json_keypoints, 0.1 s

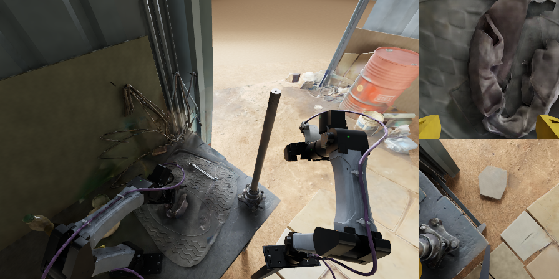R 276 -357 313, 49 0 -87, -1 -100 -1, 93. L 236 208 98, 31 -2 -95, -3 -100 1, 62. Camera -126 -5 871, 67 -1 -74, -5 -100 -3
{"right": {"points": [217.4, -356.9, 417.0, 277.1, -300.0, 313.1, 275.7, -413.0, 311.9]}, "left": {"points": [199.5, 210.0, 212.1, 234.9, 166.8, 98.2, 237.6, 248.7, 97.5]}}

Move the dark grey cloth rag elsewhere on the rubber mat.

{"left": {"points": [214.3, 207.9, 172.2, 248.4, 165.3, 57.7, 251.4, 247.6, 57.5]}}
